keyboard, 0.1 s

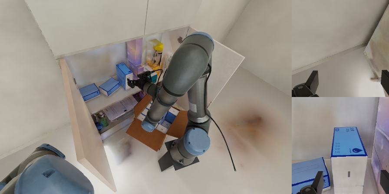R -16 613 650, -58 32 75, 79 0 61, 79. L -579 354 309, -14 88 46, 96 1 28, 88. Camera 1222, 10 78 62, 99 -13 0

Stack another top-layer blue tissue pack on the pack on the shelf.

esc
